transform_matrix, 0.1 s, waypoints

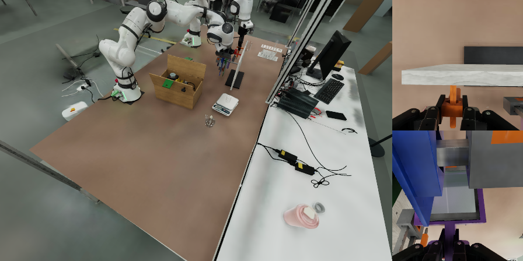R 501 140 199, -9 63 -77, -99 -12 1, 15. L 571 288 212, 11 1 -99, 13 -99 0, 27. Camera 847 -1159 868, -23 55 -81, 88 47 7
right matrix: 0.091 -0.992 -0.086 0.501 -0.769 -0.124 0.627 0.140 -0.633 0.009 -0.774 0.199; gripper: 0.015
left matrix: 0.986 0.127 0.107 0.571 0.126 -0.992 0.014 0.288 0.108 -0.001 -0.994 0.212; gripper: 0.027

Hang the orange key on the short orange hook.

right matrix: 0.094 -0.992 -0.085 0.500 -0.770 -0.126 0.626 0.142 -0.631 0.006 -0.776 0.196; gripper: 0.000
left matrix: 0.986 0.134 0.101 0.569 0.133 -0.991 0.017 0.289 0.103 -0.003 -0.995 0.212; gripper: 0.000
